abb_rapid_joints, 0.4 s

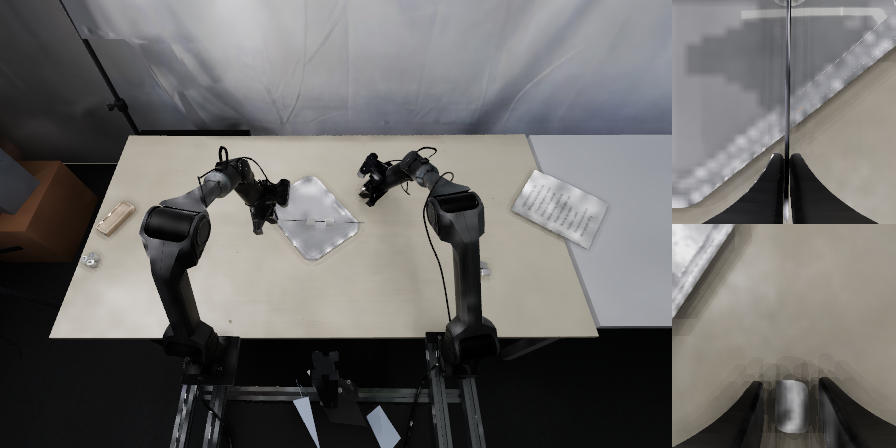R joints 10 139 -98 47 44 -87, 495 -101 20, 23 53 -82, 92 -40 0, 30. L joints -10 114 -75 -21 55 92, 360 168 67, 0 -26 -97, -100 3 0, 2. Camera -162 -14 930, 51 1 -86, 1 -100 0
T_ROB_R: MoveAbsJ [10.0,139.3,-97.8,47.1,44.0,-87.5], vmax, fine, tool0;
T_ROB_R: g_MoveTo 30.0;
T_ROB_L: MoveAbsJ [-10.2,114.2,-75.0,-20.6,54.9,92.2], vmax, fine, tool0;
T_ROB_L: g_MoveTo 1.7;

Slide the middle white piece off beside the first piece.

T_ROB_R: MoveAbsJ [11.5,131.4,-96.0,43.1,51.3,-86.5], vmax, fine, tool0;
T_ROB_R: g_MoveTo 31.3;
T_ROB_L: g_MoveTo 0.0;
